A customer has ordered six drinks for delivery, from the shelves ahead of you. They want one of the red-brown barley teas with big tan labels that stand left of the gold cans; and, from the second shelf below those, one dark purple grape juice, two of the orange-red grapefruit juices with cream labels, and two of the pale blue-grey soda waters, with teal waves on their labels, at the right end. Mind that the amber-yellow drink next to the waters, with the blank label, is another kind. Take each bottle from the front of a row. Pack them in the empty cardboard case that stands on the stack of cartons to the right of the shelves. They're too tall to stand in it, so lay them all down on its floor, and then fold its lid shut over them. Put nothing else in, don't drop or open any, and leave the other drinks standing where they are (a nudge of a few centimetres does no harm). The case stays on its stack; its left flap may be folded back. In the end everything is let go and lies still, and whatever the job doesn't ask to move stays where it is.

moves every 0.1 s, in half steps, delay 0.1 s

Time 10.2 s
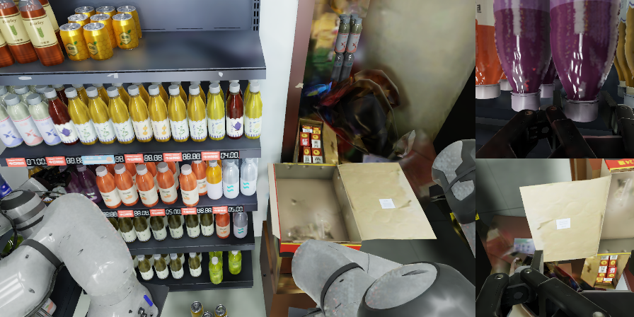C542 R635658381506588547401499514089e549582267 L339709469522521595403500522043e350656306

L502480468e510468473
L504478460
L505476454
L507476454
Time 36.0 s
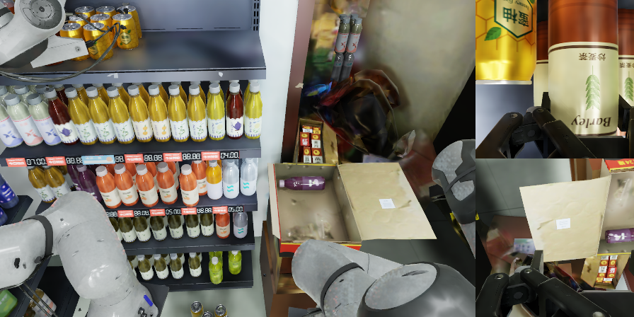C542 R635658381506588547401499514089e548582267 L363579476448534578417500444063e359597319

L496500500500500500460
hold
hold
hold
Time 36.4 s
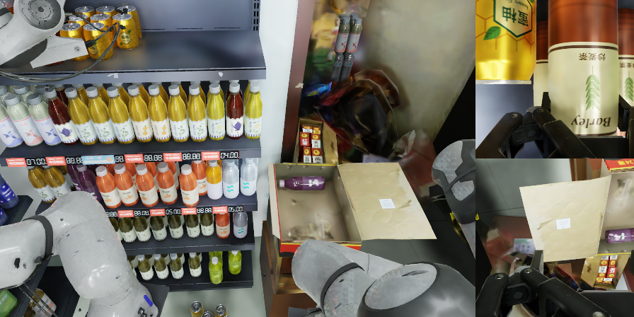C542 R635658381506588547401499514089e548582267 L362579476448534578417500444063e359597319

hold
L500490494
L503478490
L518474469
L533468446
L557466413
L577466382
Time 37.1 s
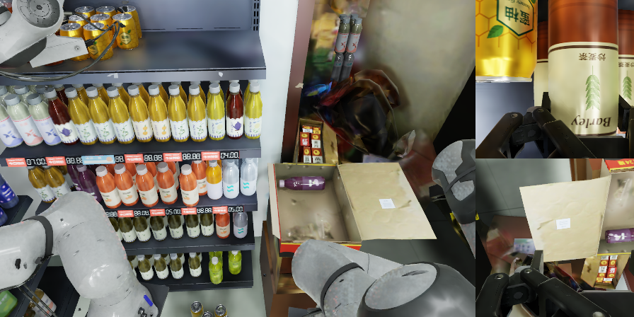C542 R635658381506588547401499514089e548582267 L364578474448535578417501444063e360597317

L596468371498500500490
L604472368494500496490
L625472389485502483490e524494469
L642470408475504474490e530464502
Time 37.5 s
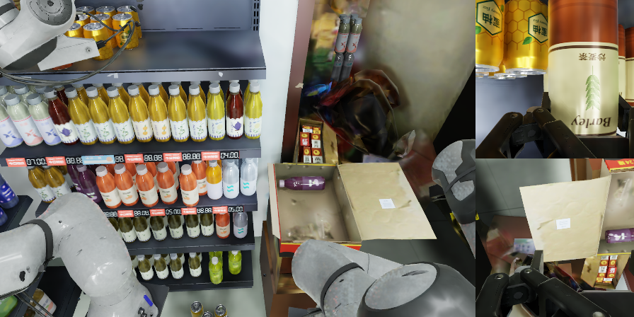C542 R635658381506588547401499514089e548582267 L378575460449539577417501444063e364596310

L671472428466506466490
L690470443458506463490
L707484454452504461490
L717498459450502461490e583388591
